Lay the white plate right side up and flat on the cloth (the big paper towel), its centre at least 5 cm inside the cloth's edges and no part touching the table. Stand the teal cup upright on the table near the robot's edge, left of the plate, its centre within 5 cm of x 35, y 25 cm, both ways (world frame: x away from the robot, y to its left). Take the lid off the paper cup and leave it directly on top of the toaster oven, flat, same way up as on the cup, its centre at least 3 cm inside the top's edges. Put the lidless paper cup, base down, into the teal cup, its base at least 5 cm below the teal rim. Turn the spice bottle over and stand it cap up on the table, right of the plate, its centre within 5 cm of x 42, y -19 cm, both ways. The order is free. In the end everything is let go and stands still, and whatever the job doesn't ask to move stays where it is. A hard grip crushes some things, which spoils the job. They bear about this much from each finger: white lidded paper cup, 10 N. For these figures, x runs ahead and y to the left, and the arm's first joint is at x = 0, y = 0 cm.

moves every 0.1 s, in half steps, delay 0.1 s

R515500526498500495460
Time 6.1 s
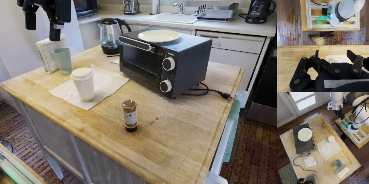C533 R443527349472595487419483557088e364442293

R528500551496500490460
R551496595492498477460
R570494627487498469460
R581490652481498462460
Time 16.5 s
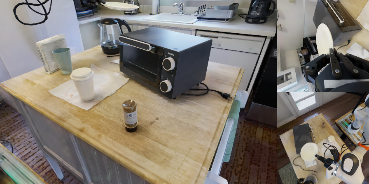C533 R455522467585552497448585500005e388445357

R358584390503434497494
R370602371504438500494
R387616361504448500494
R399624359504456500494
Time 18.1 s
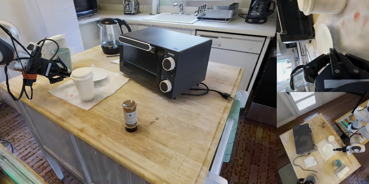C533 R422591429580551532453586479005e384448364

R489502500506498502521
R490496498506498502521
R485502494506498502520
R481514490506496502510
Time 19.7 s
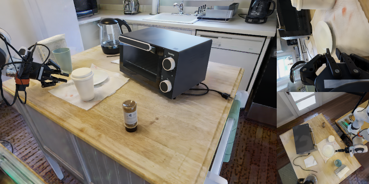C533 R412594428579549535455587480026e381450367

R492498477
R495496485
R499496491
R502496496
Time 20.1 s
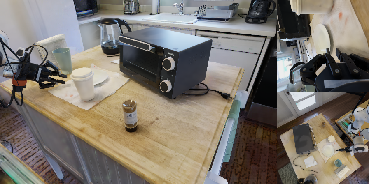C533 R411594426579550534454587480026e381450366

hold
hold
R499506502
R497506501
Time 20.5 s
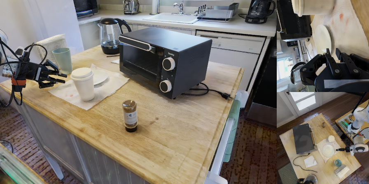C533 R412593425579550534454587480026e381449365

R497506501
R498504504
R498504504
R498502504
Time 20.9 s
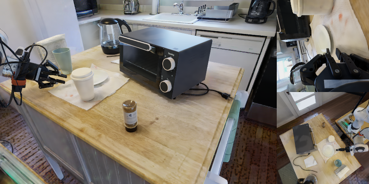C533 R411593425579551534453586480026e381449365

R500502504
R483482495
R464462487
R465442496497502507500
R472424505495504513500
R490406528488510529507
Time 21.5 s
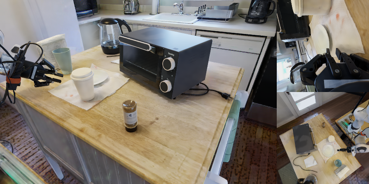C533 R407591425578553532450585480026e380447361

R506392548483516545507
R516390565482520558507
R522392577484522565500
R520408576485522565500
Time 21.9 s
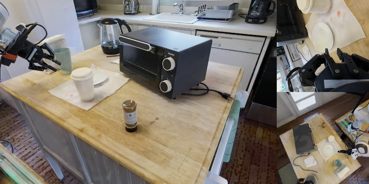C533 R406575433562577517426564481034e380440345

R515426572486520564500
R512440575487520566500
R510448578486522568500
R514450595489524573500
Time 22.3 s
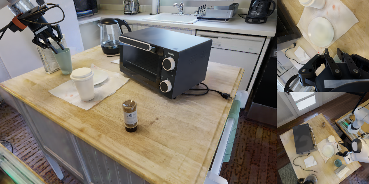C533 R408563442537593508408537489034e381438339

R517452609486524579500
R514476606486520568500
R510500600487514555500
R502522568488506534500
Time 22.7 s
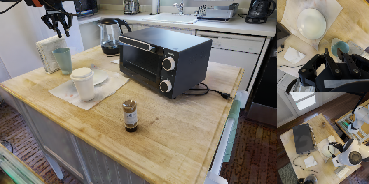C533 R411551458499600506400499503034e387440345

R493532538487500521500
R487532514489498511500
R487524501489498506500
R487518495489498506500
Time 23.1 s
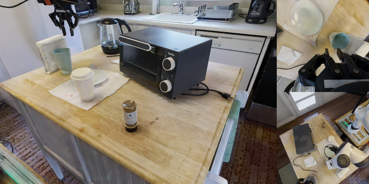C533 R412553464493600505400492504034e391443352

R486518492490498504500
R489516495491498505500
R494514498495498502500
R498510499
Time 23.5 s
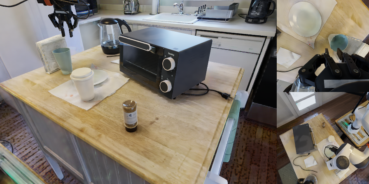C533 R410555463490600501401490504034e391444354

R502504501
hold
R503496497
R503496497
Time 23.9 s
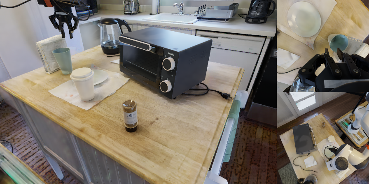C533 R410556463490600500401490503034e391444355

R502498496
R500498496
R500498496
R500498496
R500498496
R500498496
R495528496
R490556493
R487586495
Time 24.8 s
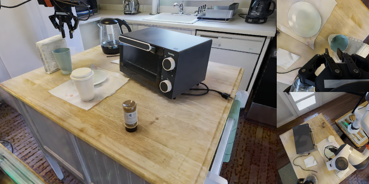C533 R410556463490600500401490503034e391445355

R487608499
R491604505
R495592507
R498572510
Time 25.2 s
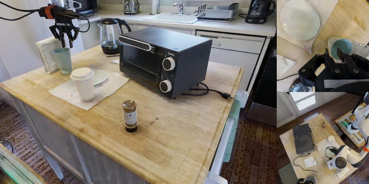C533 R408570461489599499401489503034e393447359

R501556509
R502536510503502497466
R503524508503502497466
R505514509503500497469
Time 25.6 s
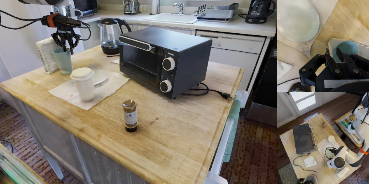C533 R407576461489599499401489503020e394449362

R503510508503500497480
R503510508503500497490
R503510508503500497492
R504486506503500497492
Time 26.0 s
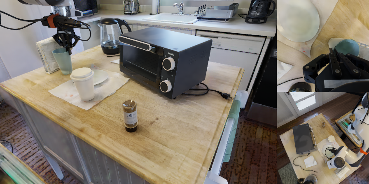C533 R407576462489599499401489503008e394449362

R502462505502500496492
R501438503
R500412500
R500424496
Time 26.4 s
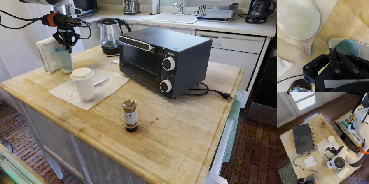C533 R408572464490599501401490503008e393448361

R499444491
R498468490
R496484490
R496488490
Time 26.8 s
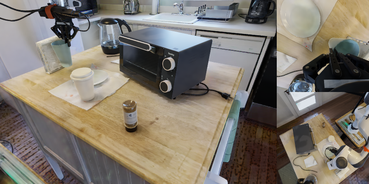C533 R408566463491600502400491502008e392446358

R497488492
R499488497
R498490499
R500494500
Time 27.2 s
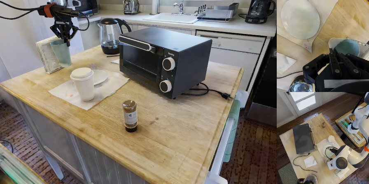C533 R408565462490600500401490503008e392446358

hold
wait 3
R508496477
R512492455500496500492
R511490407500488500492
